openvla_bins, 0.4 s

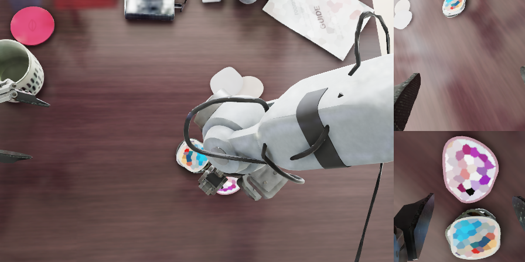R 46 79 838, -7 25 97, -68 70 -23, 68. L -252 0 703, 65 16 74, -34 93 10, 83. Camera 872, 8 -24 -97

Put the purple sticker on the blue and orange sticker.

135 134 128 128 128 128 177 128 128 128 128 128 128 213
